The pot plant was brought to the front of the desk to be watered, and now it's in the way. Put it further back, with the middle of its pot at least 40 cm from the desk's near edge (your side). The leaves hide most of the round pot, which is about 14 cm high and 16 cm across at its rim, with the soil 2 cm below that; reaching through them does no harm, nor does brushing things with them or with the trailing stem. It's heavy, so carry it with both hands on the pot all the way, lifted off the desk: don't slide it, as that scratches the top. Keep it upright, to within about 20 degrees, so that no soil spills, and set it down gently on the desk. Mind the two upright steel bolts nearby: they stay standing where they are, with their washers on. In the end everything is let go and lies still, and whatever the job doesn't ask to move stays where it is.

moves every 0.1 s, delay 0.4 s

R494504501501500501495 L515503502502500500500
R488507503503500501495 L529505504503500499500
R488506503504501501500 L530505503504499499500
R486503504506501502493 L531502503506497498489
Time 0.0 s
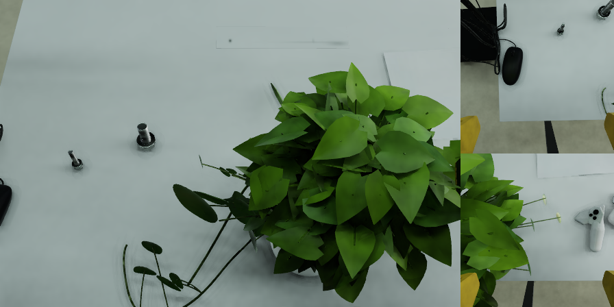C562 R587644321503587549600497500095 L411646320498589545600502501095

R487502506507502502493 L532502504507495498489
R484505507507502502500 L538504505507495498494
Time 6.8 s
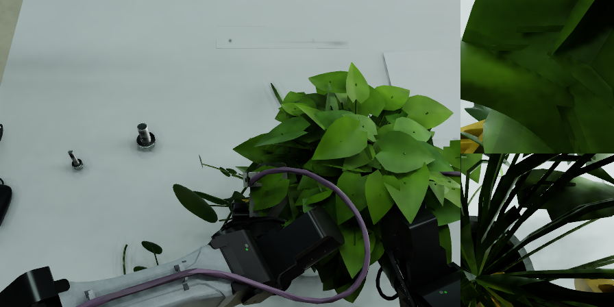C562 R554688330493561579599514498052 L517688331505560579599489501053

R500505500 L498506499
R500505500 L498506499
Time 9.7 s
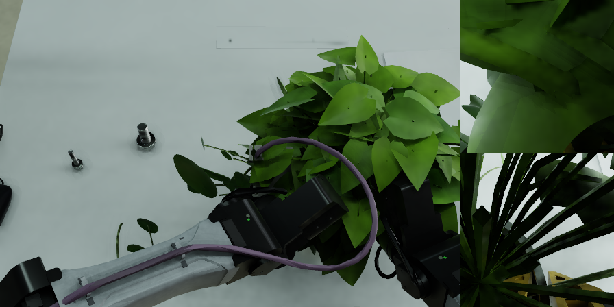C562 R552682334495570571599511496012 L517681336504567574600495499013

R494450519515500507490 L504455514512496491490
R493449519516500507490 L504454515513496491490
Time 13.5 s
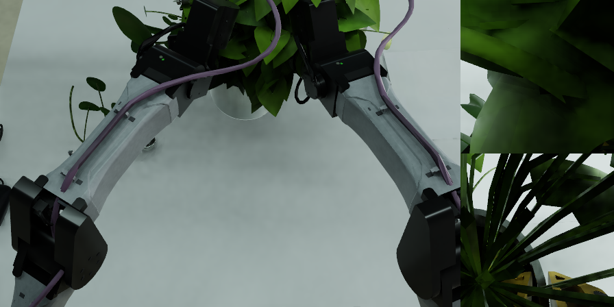C562 R524672402488561578599516503012 L489671401500558581600494504013

R508532504498506497490 L508539503495504494490
R509532503498506496490 L509539502495504494490
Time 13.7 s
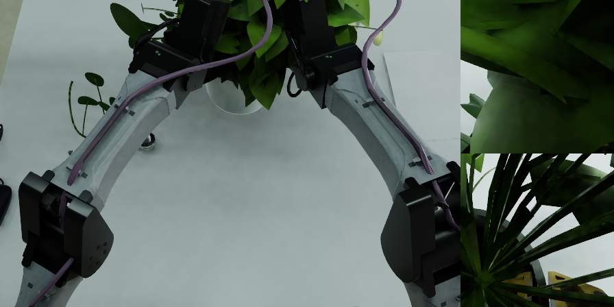C562 R523677405488562577599516503012 L487676404500560580600494504013

R508528502499505497490 L509534500495503495490
R507524501499505498490 L507528498496502496490
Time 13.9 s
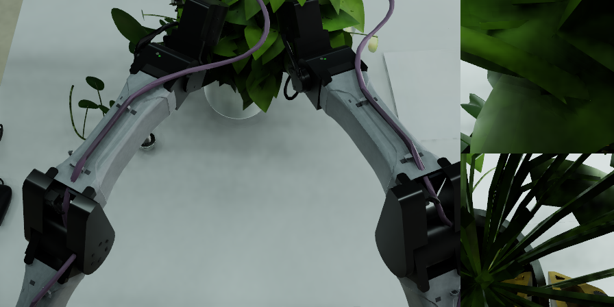C562 R522680406488564576599516502012 L487679405501561579600494504013

R506520501500505499490 L506524498497502496490
R506521501500504499490 L506525498496502496490
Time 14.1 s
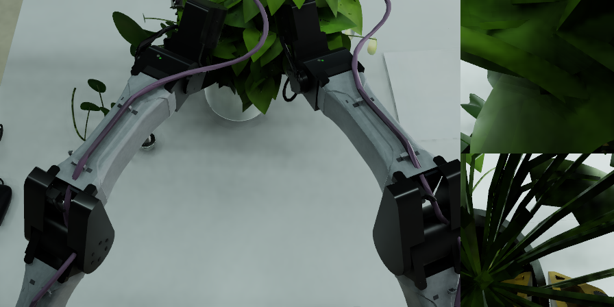C562 R523685406490565575599514501012 L488684406502562578600492503013

R505521500500504499490 L505524496496502497490
R505519499500504500490 L504522496496502497490
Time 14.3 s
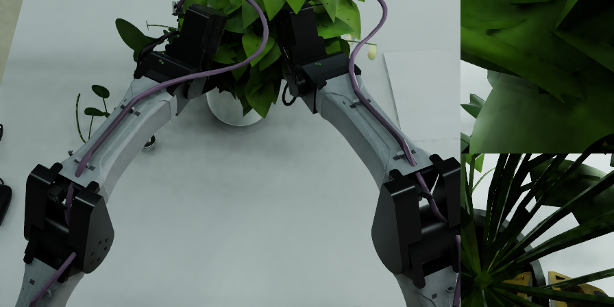C562 R523686406490565575599514501012 L488686406503562578600492503013

R505519499500504500490 L504522496496502497490
R505518498499504500490 L504520495495502497490
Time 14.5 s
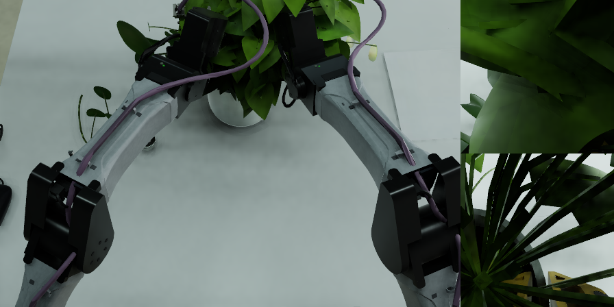C562 R524688406491565575599513500012 L488688406503562578600492502013

R505518497498504500490 L504520493494502497490
R505518496498503500490 L504520492494502497490
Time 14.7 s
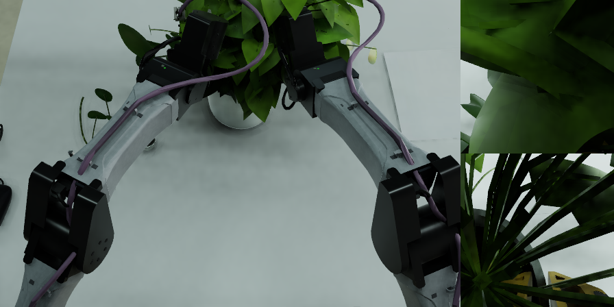C562 R524689406491565576599513500012 L488689407503561579600492502013

R505518496498503499490 L504520492494502497490
R505518496497503499490 L504520492493502497490
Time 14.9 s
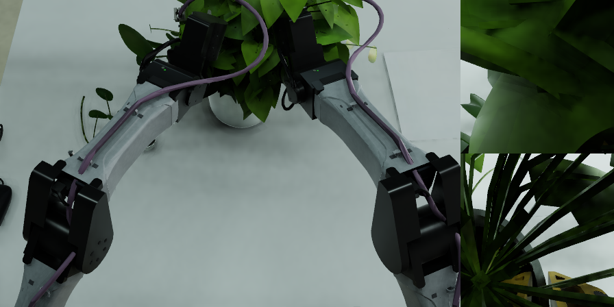C562 R524689407491564577599513500012 L488689407504561579600491502013

R505518495497504499490 L504520492493502497490
R505518495497504499490 L504520492493502498490
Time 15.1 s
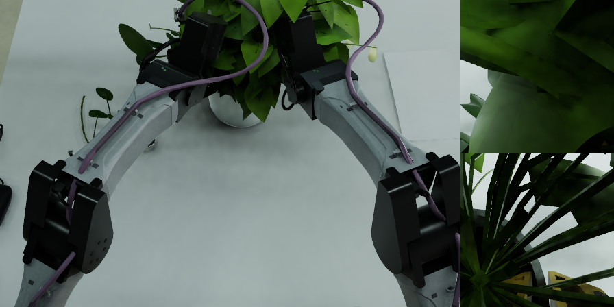C562 R524689407491564577599513500012 L488689407504560580600491502013

R505518496497504499490 L505520492493502498490
R505518496496503499490 L504520492493502498490
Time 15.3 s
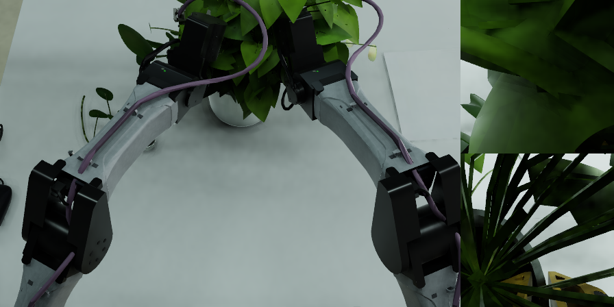C562 R523689407491563577599513500012 L488689407504560580600491502013

R505518496496503498490 L503519493493501498490
R505517496496503498490 L502519493493501498490
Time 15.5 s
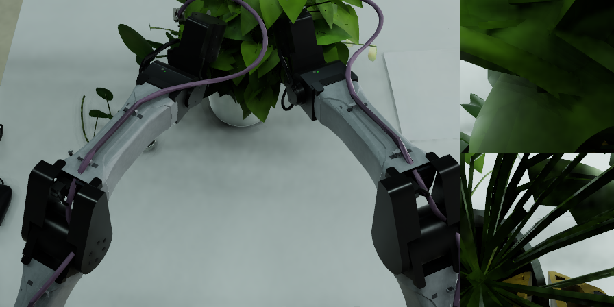C562 R523688407491562578599514500012 L488689407504560580600491502013

R505517496495502497490 L502518493493501499490
R505517496495502497490 L502517493494500500490
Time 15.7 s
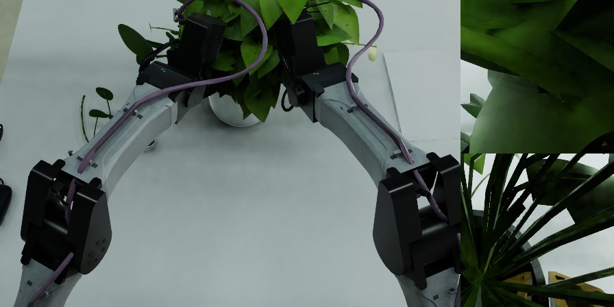C562 R523688407491562578599515500012 L488689407504560580600491502013

R505517496495502497490 L501517493494500500490
R505517496495501497490 L501516494494500501490
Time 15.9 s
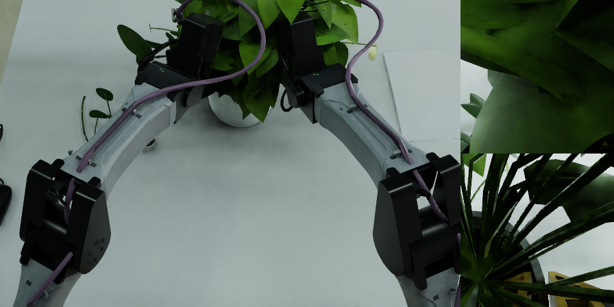C562 R523688407491561578599516499012 L488689407505560580599489502013

R505516496495501497490 L501516494494500501490
R505516496495501497490 L500515494495500501490
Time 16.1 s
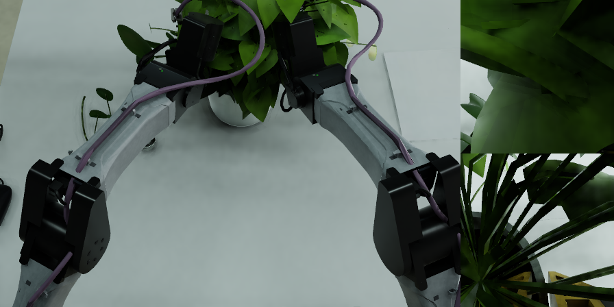C562 R523688407491561579599516499012 L488689407506560580599489502013

R505516497495501497490 L501515494495500501490
R505515497495501497490 L501515494495500502490
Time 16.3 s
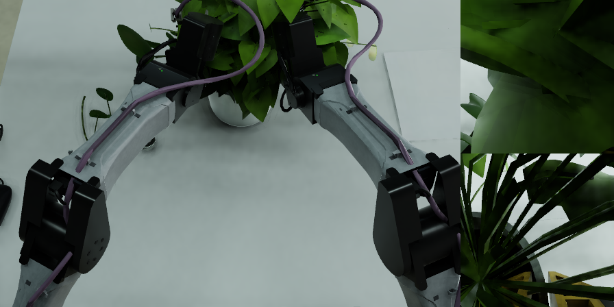C562 R523688407491561579599515499012 L488689407506560580599488502013

R505512497498501498523 L500512494497500502522
R505509497500501498523 L501509494499500502522
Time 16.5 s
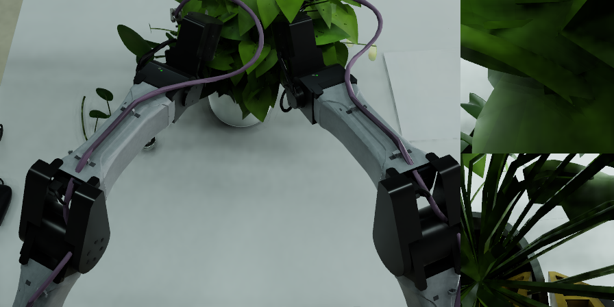C562 R523688407491561579599515499012 L488689407506561579599488502013

R503498497500498496518 L500498495500502505518
R498485495499492493500 L499480498502507510500
R497469493498489491500 L499466497502509513500
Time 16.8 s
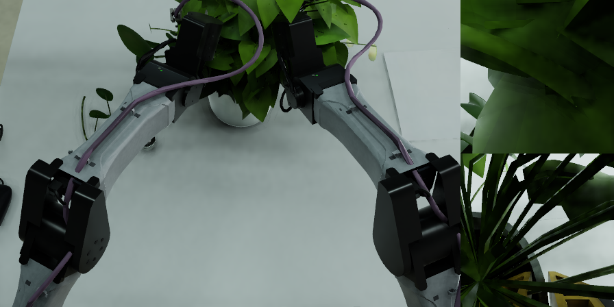C562 R524689407494561579598518493025 L488691407506562578598482506025

R497457490498487491500 L499452496503510514500
R499455478497486490500 L498447486504510515500
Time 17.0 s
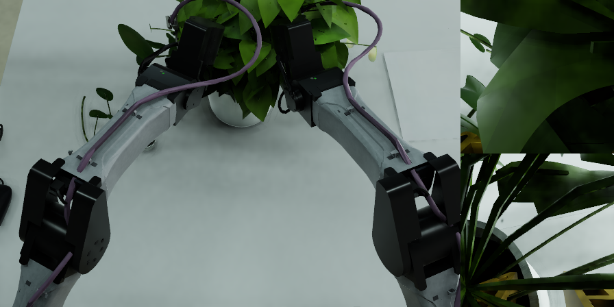C562 R525690407497560580597521487034 L489692405506563578597477511034

R501459464496486489500 L495452475503511516500
R504462453495485489500 L491462464501510517500
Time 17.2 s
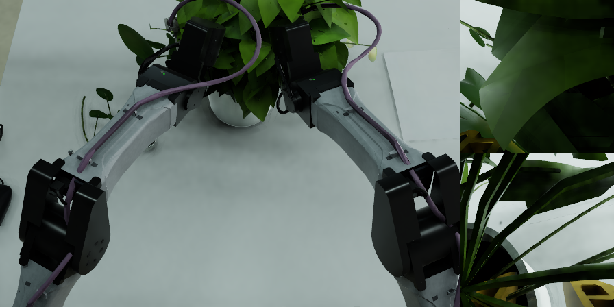C562 R526687408498559581597522486034 L489690405506564577597477512035

R506465448496485489500 L489465462503510516500
R507472451496485489500 L487470466504509516500
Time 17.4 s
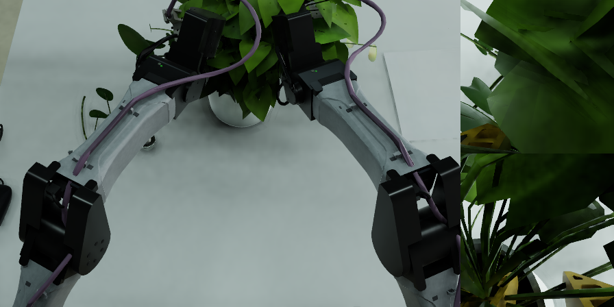C562 R526681408499558581596523485034 L489682405507562578596475511035

R509479452496485489500 L486474468505509516500
R510483452496485489500 L486474470506509516500
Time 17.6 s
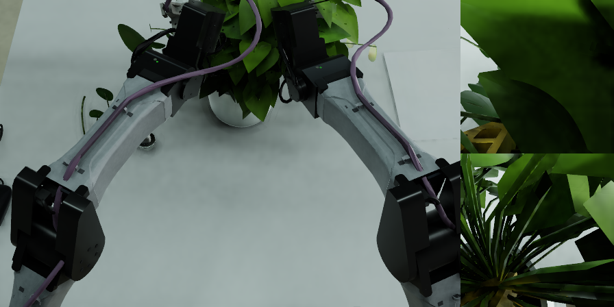C562 R526675403499558581596523485034 L489677398508563577596475511035

R510486453496485489500 L485475471506509516500
R510483453497485490500 L485473470507508515500
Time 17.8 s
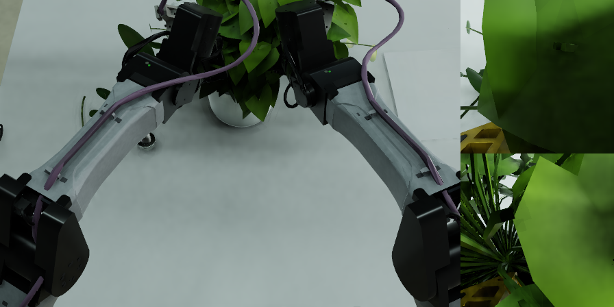C562 R528670396499558581596523485034 L487673391508565576596476511035

R510481452497485490500 L484472470507508515500
R510483453497486490500 L484475470507508515500
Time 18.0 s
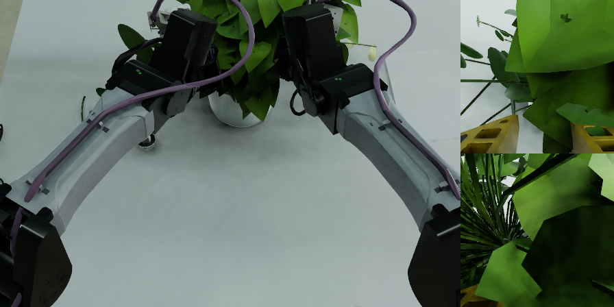C562 R530667390499559581596522485034 L485671385508566575597476511035

R511484452497486489500 L482475470507509516500
R512488452496485489500 L482478471506509516500
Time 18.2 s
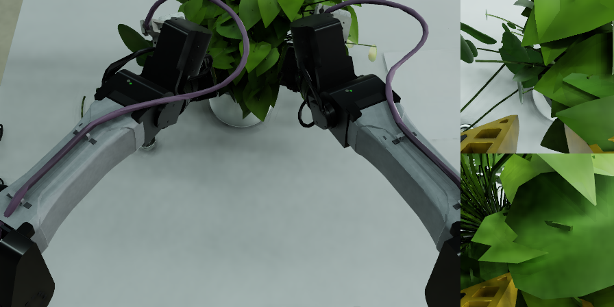C562 R532665384499559581596522485034 L483668379508565575597476511035

R512493454495485488500 L482480474506508516500
R508497463495485488500 L486485482505508517500
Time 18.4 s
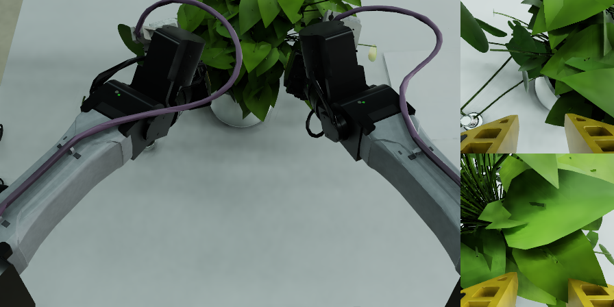C562 R534661378498558581596523485034 L481664373508565576596475511035

R506500468495485488500 L487490485504508517500
R505503470494485488500 L487494487503508518500
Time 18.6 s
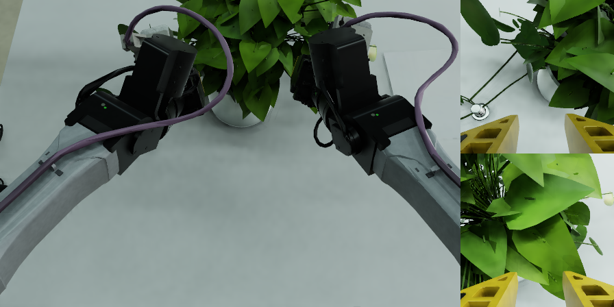C562 R536658372498557582596524485034 L479662367509564576596475510035

R505504471494485488500 L486496487502509518500
R504502473494485488500 L487494489503509518500
